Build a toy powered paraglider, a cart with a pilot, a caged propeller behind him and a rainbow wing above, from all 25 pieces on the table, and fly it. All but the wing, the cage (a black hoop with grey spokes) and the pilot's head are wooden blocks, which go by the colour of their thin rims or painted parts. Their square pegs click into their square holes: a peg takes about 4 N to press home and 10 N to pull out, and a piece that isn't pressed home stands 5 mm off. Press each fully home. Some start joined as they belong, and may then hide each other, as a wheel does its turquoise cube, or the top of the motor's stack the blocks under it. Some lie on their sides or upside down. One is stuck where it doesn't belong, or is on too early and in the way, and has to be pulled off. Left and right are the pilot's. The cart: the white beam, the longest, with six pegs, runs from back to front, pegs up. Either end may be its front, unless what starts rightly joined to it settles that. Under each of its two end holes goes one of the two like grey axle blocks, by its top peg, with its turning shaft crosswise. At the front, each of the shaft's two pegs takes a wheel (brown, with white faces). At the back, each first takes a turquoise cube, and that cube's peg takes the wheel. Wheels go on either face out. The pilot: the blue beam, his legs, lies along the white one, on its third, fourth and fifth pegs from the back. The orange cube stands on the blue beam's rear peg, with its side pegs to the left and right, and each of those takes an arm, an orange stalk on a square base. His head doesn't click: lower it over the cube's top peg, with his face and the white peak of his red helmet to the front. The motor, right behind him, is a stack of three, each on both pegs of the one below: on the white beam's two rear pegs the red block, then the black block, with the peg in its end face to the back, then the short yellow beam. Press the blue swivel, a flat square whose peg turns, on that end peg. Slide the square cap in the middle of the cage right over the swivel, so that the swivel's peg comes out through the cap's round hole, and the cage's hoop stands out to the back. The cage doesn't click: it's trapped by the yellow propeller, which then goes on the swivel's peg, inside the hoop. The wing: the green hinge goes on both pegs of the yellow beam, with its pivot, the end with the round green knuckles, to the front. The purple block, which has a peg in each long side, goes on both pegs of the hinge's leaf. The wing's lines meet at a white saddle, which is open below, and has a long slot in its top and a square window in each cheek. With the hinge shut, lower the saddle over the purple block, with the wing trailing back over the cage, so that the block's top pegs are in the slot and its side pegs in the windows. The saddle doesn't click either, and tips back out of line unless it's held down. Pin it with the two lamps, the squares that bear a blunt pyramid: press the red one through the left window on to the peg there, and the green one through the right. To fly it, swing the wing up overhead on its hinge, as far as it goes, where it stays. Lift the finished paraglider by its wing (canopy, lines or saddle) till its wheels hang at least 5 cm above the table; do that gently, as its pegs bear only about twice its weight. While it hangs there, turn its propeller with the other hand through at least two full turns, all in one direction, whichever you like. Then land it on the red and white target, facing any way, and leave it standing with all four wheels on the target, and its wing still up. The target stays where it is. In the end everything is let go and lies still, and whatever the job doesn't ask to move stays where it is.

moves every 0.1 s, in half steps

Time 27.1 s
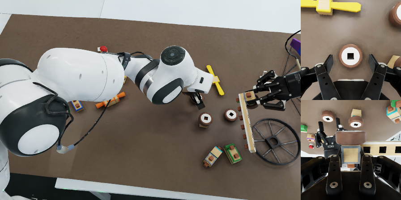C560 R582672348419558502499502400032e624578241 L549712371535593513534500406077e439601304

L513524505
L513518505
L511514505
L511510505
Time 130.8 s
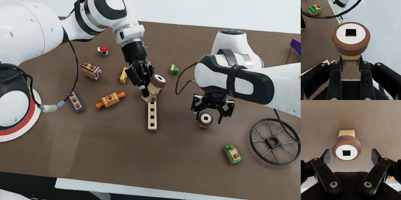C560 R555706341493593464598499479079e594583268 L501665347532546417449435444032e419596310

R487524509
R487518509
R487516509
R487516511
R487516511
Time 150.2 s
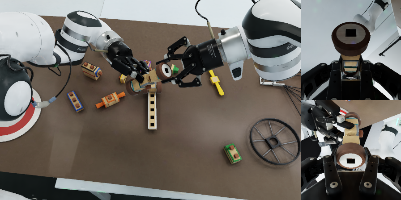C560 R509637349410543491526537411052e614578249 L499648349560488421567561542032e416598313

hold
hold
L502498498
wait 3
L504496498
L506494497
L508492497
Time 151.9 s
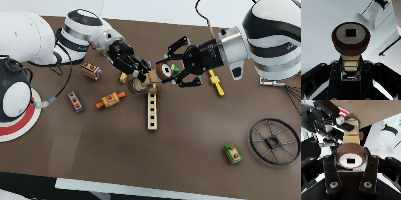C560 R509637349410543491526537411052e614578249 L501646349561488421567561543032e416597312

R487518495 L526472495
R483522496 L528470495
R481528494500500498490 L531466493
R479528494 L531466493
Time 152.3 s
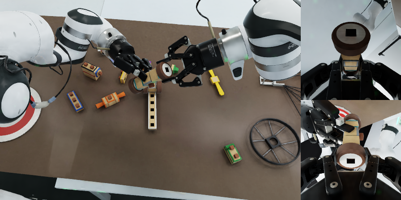C560 R509637349410542491526537411052e614578249 L502645349561489422566561543032e416596311

R479530494 L529468493
R479530494 L529468493
R479532494 L529470493
R479532494 L529470493
R479532494 L529470493
R483526494 L523478494
R485522495 L518484494
R489518495 L514490497
R492516497 L510494497
R494512497 L506498497
R496510496 L502504498498502498490
R498508498 L498508500
R498506498502500498490 L496512500
R498506498 L496510500
R498504498 L496510500
R498504498 L496510500
R498504498 L496510500
R498504498 L496510500
R498504498 L496510500
L496508502
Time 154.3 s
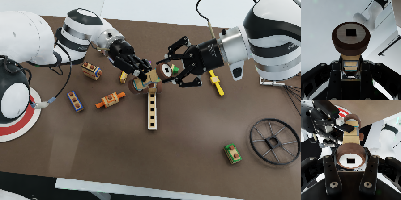C560 R509637348410542491526537411052e614578249 L502645349561489422566561543032e416596311

L496508502
L496508504
L496506504
L498504504
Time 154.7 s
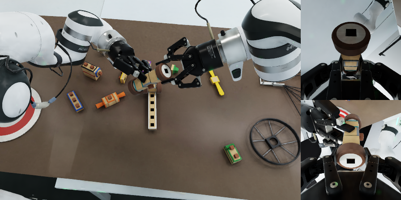C560 R508638348410543491526537411052e614578249 L501646349561488421567561542032e416597312

R502498502 L498502504
R502496502 L498502504
R502496502
R502496502
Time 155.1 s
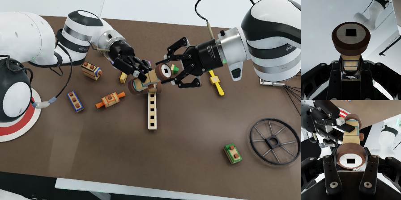C560 R508638348410543492526537411052e614578249 L501646349561488421567561542032e417597312

R502496500
R502496500
R502496500
R502496498
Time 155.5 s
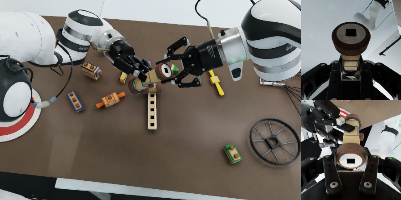C560 R508638349410543492526538411052e614578249 L501646349560488421567561542032e417597312

R502496498498500502517
R502498498498500502517
R502498498498500502517
R502498498498500500512
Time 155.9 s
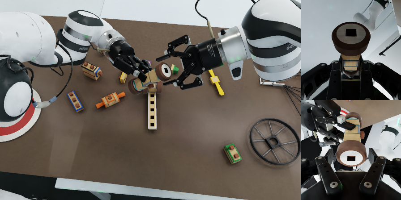C560 R508637349410543492526538411069e614578249 L501646349560488421567561542032e417597313

R504502498
R504504498 L498494498
R504506498 L500494496
R504506498 L500494496
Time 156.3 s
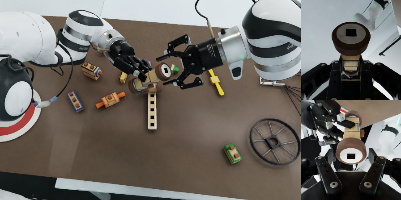C560 R508637349410543492526538411069e614578249 L501647350560488421567561542032e417598313

R504506500 L500494496
R504506500 L500496496
R504504500 L499496494
R526492501 L499496494
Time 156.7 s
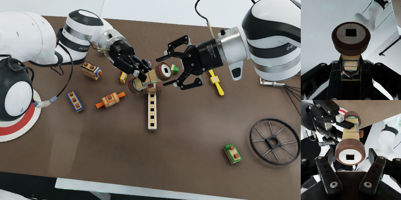C560 R508637348410543492526537411069e614578248 L501647350560488421567561542032e417598313

R551480505 L499496494
R575470511502498500500 L499496494
R590464515 L500496496
R576466512504498502500 L500496496
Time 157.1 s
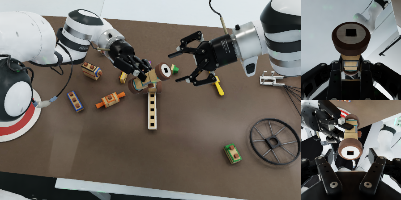C560 R518634350410542491526537411069e617578247 L501646350560488421567561542032e417597313

R558492532508498501500 L491502489506502499490
R541518552514496501500 L482508484514504497490
R531538567518494500500 L478510480518504494490
R520556582520492500500 L478510482523504492490
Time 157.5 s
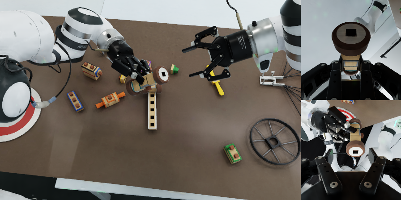C560 R527634354409540493525541412069e618578248 L499647348558493419569557545032e416597312

R508566596520492500500 L478510484525506491490
R496572605520492502500 L480512486529506491490
R489558590518494500500 L487510491521504494490
R487560590518494500500 L489512493523504492490
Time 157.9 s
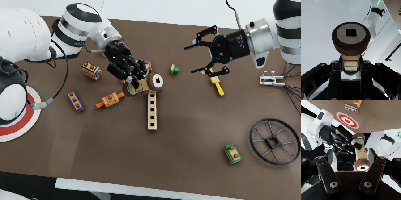C560 R529643364409540493527547416069e611579257 L496648345554501416574548548032e416595309

R485560592520494502500 L491516495525506491490
R488564598520494504500 L489520493529508491490
R488554582518494502500 L496516496523506494490
R487560586518494502500 L497514494527508491490
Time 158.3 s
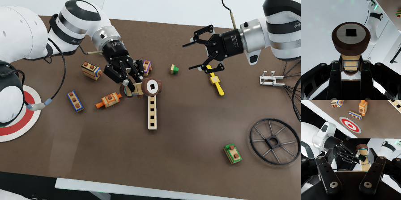C560 R529649372408539494527553419069e604581265 L493650343551507414577540550032e415594308

R483562588520494502500 L497518492531512491490
R482560584518494502500 L497518492531512491490
R484562580516494502500 L495522490535516488490
R482558576514494501500 L493524491539520486490
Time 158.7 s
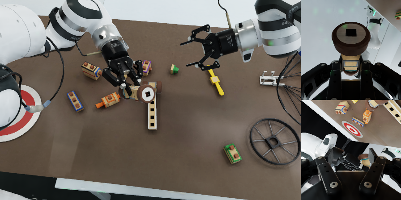C560 R529657381408538495528558423069e597585274 L491652341545519413583527549032e416592305

R482544560512496501500 L491528489543524484490
R482530544510496501500 L491530489545526483490
R483518530508496501500 L493530489542528482490
R484510524508496501500 L495532488542530482490
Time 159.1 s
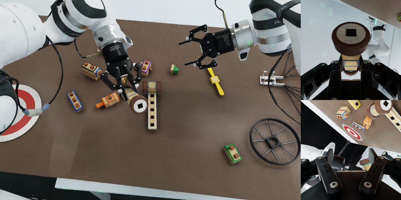C560 R528660385408539495529559424069e593588278 L488657339535534413591509540032e416590302

R486506522508496501500 L497534488540532482490
R486508520508498501500 L499536488541532484490
R488510517506498501500 L503538488539534484490
R491512513 L505538487539534484490
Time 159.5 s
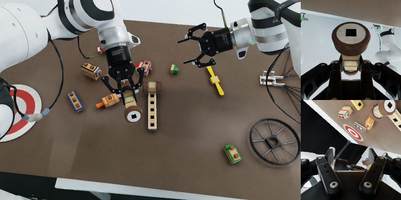C560 R527660387408538496529561427069e593589279 L487661337523549416597495524032e417588299

R495510509 L507540489536536482490
R498504504 L507542489535538484490
L509542489533540485490
R502494498 L511542491531540485490
